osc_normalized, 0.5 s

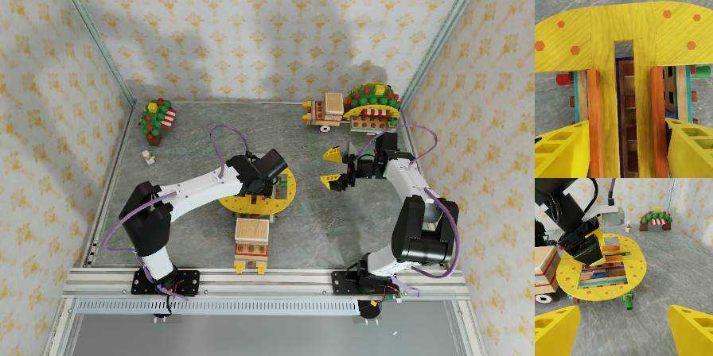R 298 -180 198, 19 95 -26, 98 -20 -2, 74. L 280 35 128, 46 0 -89, -6 -100 -3, 56. Camera -165 3 954, 49 -1 -87, 0 -100 1

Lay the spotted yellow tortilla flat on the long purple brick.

[0.000, 0.000, 0.000, 0.000, 0.000, 0.000, -0.57, -0.022, 0.002, -0.004, -0.009, -0.005, 0.002, 0.68]
